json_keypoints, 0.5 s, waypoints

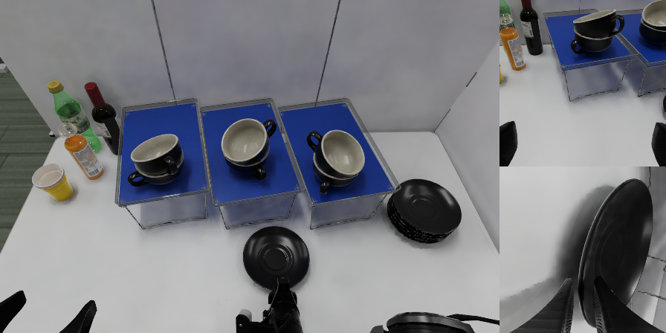R 207 -51 32, 78 2 -62, 62 1 78, 15. L 115 281 272, 89 -13 -44, -13 -99 4, 101. Camera 1 8 732, 61 0 -79, 0 -100 0
{"right": {"points": [113.5, -53.3, 106.5, 196.6, -51.6, 18.3, 218.1, -51.1, 45.3]}, "left": {"points": [8.1, 296.5, 324.1, 107.3, 220.7, 274.0, 122.5, 340.9, 269.1]}}

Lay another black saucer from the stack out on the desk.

{"right": {"points": [88.4, -54.9, 129.3, 171.6, -53.0, 41.2, 192.8, -52.5, 67.7]}, "left": {"points": [8.2, 296.4, 324.1, 107.3, 220.7, 274.1, 122.5, 340.8, 269.1]}}
